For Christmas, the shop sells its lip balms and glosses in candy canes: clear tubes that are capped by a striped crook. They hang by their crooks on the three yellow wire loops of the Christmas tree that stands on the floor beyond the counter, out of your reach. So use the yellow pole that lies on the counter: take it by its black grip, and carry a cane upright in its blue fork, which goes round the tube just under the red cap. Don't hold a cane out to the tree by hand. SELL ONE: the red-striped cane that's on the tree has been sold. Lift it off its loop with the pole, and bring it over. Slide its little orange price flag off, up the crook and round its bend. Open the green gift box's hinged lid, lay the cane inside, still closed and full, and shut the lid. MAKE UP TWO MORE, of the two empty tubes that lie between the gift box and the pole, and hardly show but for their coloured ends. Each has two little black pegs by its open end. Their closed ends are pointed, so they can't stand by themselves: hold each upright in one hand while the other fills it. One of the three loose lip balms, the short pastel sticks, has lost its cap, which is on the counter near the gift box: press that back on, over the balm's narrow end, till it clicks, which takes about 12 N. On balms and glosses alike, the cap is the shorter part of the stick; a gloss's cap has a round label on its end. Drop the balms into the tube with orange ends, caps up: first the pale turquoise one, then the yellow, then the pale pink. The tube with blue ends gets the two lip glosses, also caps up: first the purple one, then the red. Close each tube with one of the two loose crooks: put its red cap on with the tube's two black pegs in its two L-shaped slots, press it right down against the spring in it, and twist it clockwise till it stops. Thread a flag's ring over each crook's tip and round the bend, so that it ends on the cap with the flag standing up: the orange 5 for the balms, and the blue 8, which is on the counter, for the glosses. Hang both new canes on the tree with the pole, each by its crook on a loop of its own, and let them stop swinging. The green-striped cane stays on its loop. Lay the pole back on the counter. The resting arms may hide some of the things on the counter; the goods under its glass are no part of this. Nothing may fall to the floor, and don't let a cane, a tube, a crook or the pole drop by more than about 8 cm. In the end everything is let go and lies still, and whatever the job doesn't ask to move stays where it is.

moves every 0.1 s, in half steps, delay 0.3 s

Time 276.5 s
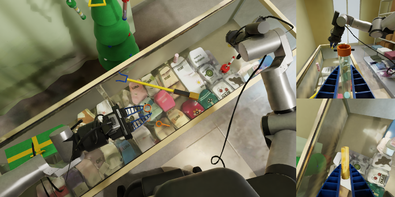C575 R586707367503584555577533445017e606661268 L500674283591500542542500409022e399640210

R408424499511508542490e513488500
R406422490509508543490e513486500
R403420481504508546490e513486500
R401422469501506547490e513486500
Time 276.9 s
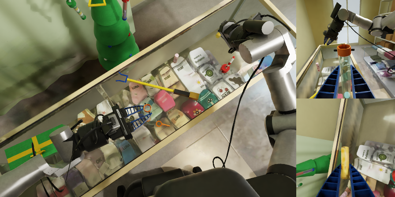C575 R568692368484576563557559443017e608658268 L500674283591500542542500409022e399640210

R399422460498504546490e513486498
R402426446494500544490e513484500
R402426438489500545490e513484498
R406432429486500544490e511484497
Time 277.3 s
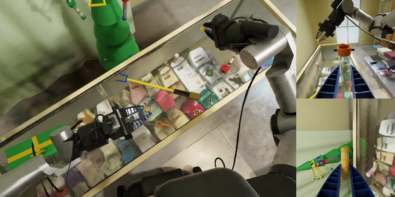C575 R547676362462566565529575440017e610655268 L500674283591500542542500409022e399640210

R411436420482496541490e511486497
R414442410479494539490e511486497
R421448407475496536490e511484497
R430454401472494533490e511484497
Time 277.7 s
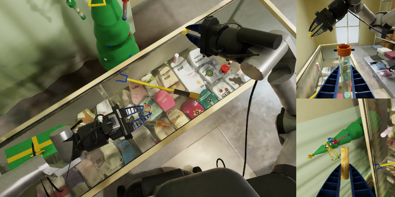C575 R527662347441558557503572431017e613652268 L500674283591500542542500409022e399640210

R435462398469492530490e511484497
R443466399468492525490e509486499
R450472397470492522490e509486499
R457478400468492519490e509486497
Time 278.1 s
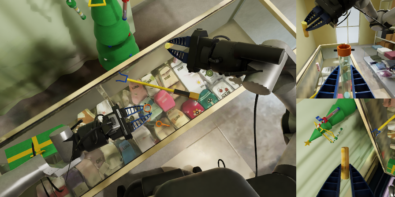C575 R511652327425551543488553416017e615649267 L500674283591500542542500409022e399640210

R465484402468492515490e509488497
R473490409471494511490e507490498
R478490415473494510490e507490498
R481494422475494506490e507490498
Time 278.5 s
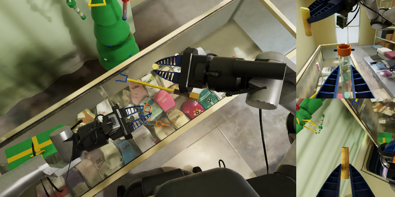C575 R502647305416548526487529405017e617647267 L500674283591500542542500409022e399640210

R486494434477496505490e504490499
R489496444480496504490e504492499
R494500456485496501490e503494499
R496500469489498501490e503496499
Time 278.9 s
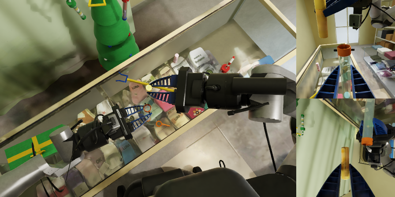C575 R498645289413547514488508401017e618645266 L500674283591500542542500409022e399640210

R496498480495498503490e503498499
R499500491e501500498
hold
hold
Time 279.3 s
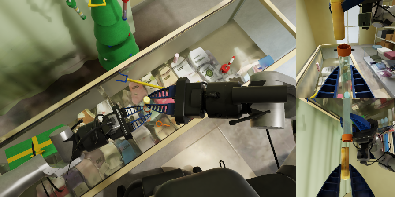C575 R497645282412546509490500400017e619644266 L500674283591500542542500409022e399640210

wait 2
R500500500
R501504498
R503506499
R503506499
R503506499
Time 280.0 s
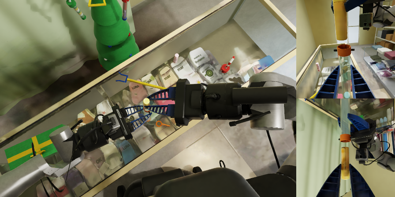C575 R497646282412546508491499400017e619644266 L500674283591500542542500409022e399640210

R502506501
hold
hold
hold
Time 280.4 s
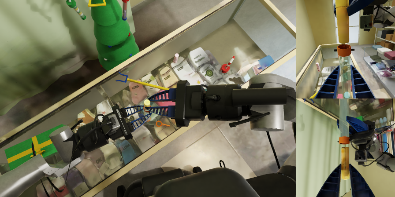C575 R497647281412546508491499400017e620645265 L500674283591500542542500409022e399640210

hold
R500502500
R500506500499500497490
R500506500
R500506500
R500508500
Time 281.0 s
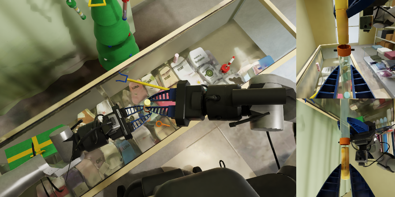C575 R497647282412546508491500400017e620645265 L500674283591500542542500409022e399640210

R500508500
R501508498
R501508498
R499506497
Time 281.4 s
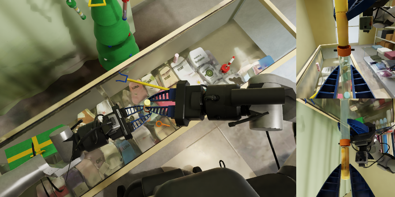C575 R498648282412547508491499400017e620645265 L500674283591500542542500409022e399640210

R499506497
R499508497
R501510498
R501510498
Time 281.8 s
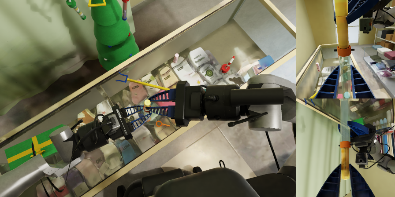C575 R498649282412547508490500400017e620646264 L500674283591500542542500409022e399640210

R498508499
R499506497
R499508497
R501508498
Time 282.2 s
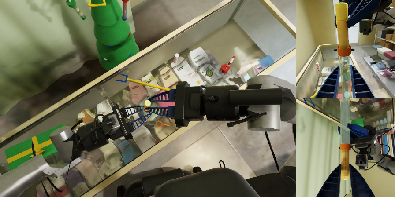C575 R498651282412547508490499400017e620647264 L500674283591500542542500409022e399640210

R501510498
R499506497
R499504497
hold
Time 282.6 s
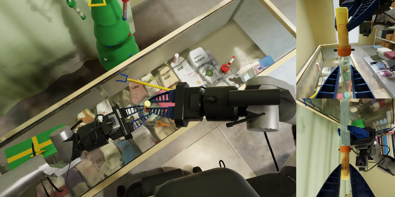C575 R498652282412547508490499400017e620647263 L500674283591500542542500409022e399640210

hold
hold
R498502499500500500525
R500502500500500500525
R501500498499500502519
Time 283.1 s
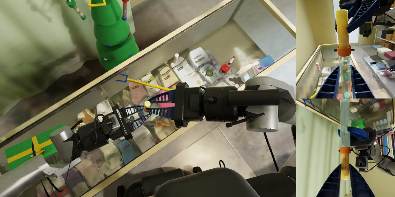C575 R498652282412547508491499400017e620648263 L500674283591500542542500409022e399640210

hold
hold
hold
hold
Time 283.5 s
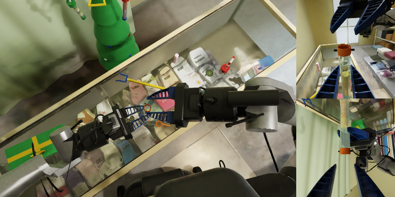C575 R498653282412546508490499400040e620648263 L500674283591500542542500409022e399640210

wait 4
R532472498
R567444495
R549462506
R516490509
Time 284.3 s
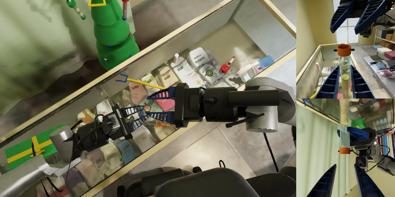C575 R500650280411546506492498400040e622647261 L500674283591500542542500409022e399640210

R503502503
hold
hold
R501504504e499496502
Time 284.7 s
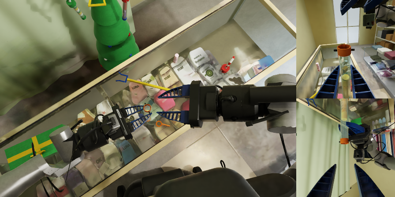C575 R506645281411546508491499400040e626644257 L500674283591500542542500409022e399640210

R501506517507502498500e499498502
R500510532513502498500e497502501
R502512545520502498500e497506501
R502518558527504496500e497508501
R505524569531506496500e496510501
R508530578536504493500e496512499
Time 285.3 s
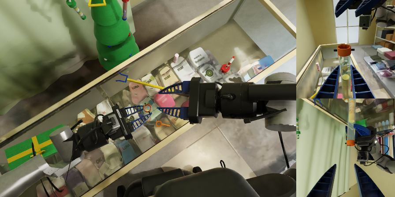C575 R506647287412546514490510401040e626645257 L500674283591500542542500409022e399640210

R514538585540504488500e496514499
R519544590544506483500e496514499
R522550592549504480500e496516499
R527556589551502475500e495518496
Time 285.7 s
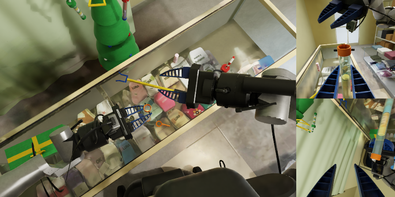C575 R508652304416545530488539409040e625647257 L500674283591500542542500409022e399640210

R532566588551502468500e495518496
R534568583554498465500e495518496
R538572576554496459500e496518494
R541578568553494454500e496520494
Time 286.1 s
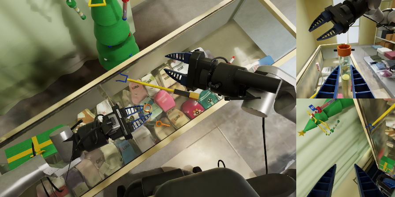C575 R514662324425544550498573432040e624650257 L500674283591500542542500409022e399640210

R539578559552490450500e494520494
R540582551551488447500e494520494
R535580541550486445500e496518494
R532582530546484444500e494518494
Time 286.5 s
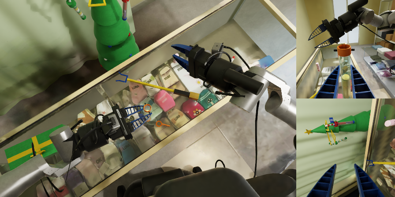C575 R523676339437542565530591470040e623654256 L500674283591500542542500409022e399640210

R527578520544480443500e496518492
R525576513542478444500e496516492
R522574505537478445500e496516492
R518570497535478446500e496514492
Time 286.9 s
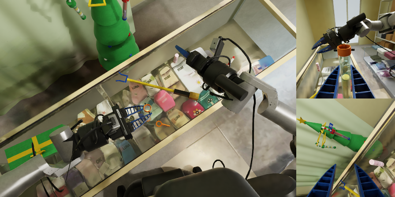C575 R530691347446540574567573510040e622657255 L500674283591500542542500409022e399640210

R513564494531476451500e496514492
R509560490527476456500e496512492
R508552488523480461500e497510495
R504546487520482466500e497508495
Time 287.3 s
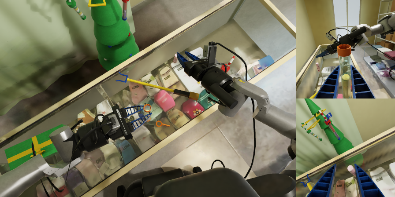C575 R533704348449540576585534539040e621660253 L500674283591500542542500409022e399640210

R502538488515484473500e497508497
R501528490510490482500e499506497
R501516492506494489500e499502497
R499510496e500502500
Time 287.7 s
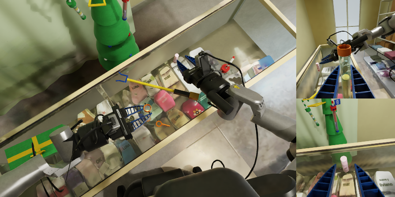C575 R535712346448540576584505554040e621662252 L500674283591500542542500409022e399640210

R499504497
R499504497
hold
hold
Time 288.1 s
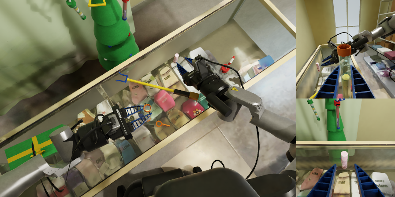C575 R535714346449541575583500556040e620663253 L500674283591500542542500409022e399640210

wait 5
R490508518e485508512
R468524546e457522534
R459522554e448522542
R475508530e471510524
R492500510
hold
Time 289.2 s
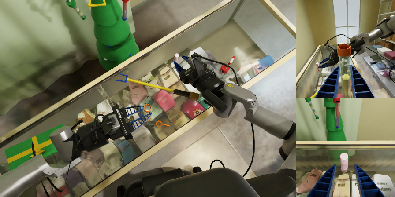C575 R530719352448541575582500557040e616665255 L500674283591500542542500409022e399640210

hold
hold
hold
hold
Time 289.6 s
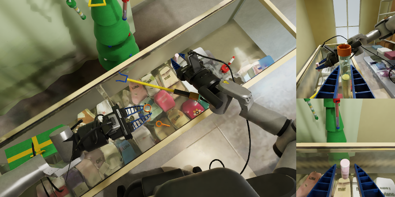C575 R529719353448541575582500557040e613666258 L500674283591500542542500409022e399640210

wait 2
R500500500500500500460
R500500500500500500460
R500500500500500500475
R500500500500500500485
R500500500500500500485
R500500500500500500485
